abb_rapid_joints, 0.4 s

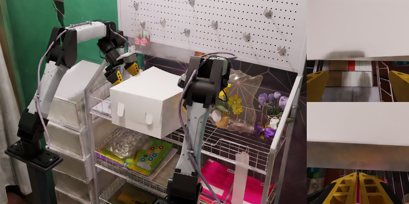R joints 13 122 102 -62 -41 -75, 403 -94 121, -5 67 -74, 100 3 -4, 2. L joints 0 132 125 -86 43 91, 437 188 154, -4 -68 -73, -100 1 4, 94. Camera -708 -653 834, 74 47 -49, 53 -85 -1
T_ROB_R: MoveAbsJ [13.0,122.5,102.4,-62.4,-41.2,-75.1], vmax, fine, tool0;
T_ROB_R: g_MoveTo 1.8;
T_ROB_L: MoveAbsJ [0.0,132.0,124.9,-86.3,43.3,90.9], vmax, fine, tool0;
T_ROB_L: g_MoveTo 94.0;

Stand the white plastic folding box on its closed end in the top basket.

T_ROB_R: MoveAbsJ [11.9,130.4,116.1,-69.2,-44.4,-75.7], vmax, fine, tool0;
T_ROB_L: MoveAbsJ [-0.4,133.9,123.3,-85.7,42.9,91.0], vmax, fine, tool0;
